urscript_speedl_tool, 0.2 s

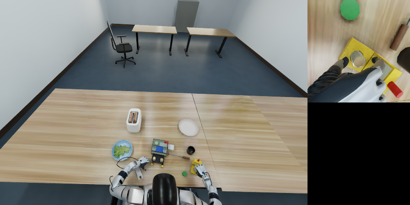R 398 1105 247, -5 97 22, -18 -23 96, 45, tips 10 70 136, 11 130 135, -5 80 89, -20 82 88, -33 86 82. L -17 1129 276, 36 88 -31, 67 -1 74, 69, tips -11 59 136, -14 146 129, 7 81 87, 20 83 85, 34 87 79. Camera 1147, 2 74 68, 100 -3 0

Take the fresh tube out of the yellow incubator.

speedl(in_tool([0.002, 0.000, 0.002, 0.00, 0.00, 0.00]), a=5) # right
rq_move(130) # right
set_thumb([0.000, 0.000, 0.000]) # right
set_index([0.000, 0.000, 0.000]) # right
set_middle([0.000, 0.000, 0.000]) # right
set_ring([0.000, 0.000, 0.000]) # right
set_little([0.000, 0.000, 0.000]) # right
speedl(in_tool([0.000, 0.000, 0.000, 0.00, 0.00, 0.00]), a=5) # left
rq_move(57) # left
set_thumb([0.000, 0.000, 0.000]) # left
set_index([0.000, 0.000, 0.000]) # left
set_middle([0.000, 0.000, 0.000]) # left
set_ring([0.000, 0.000, 0.000]) # left
set_little([0.000, 0.000, 0.000]) # left
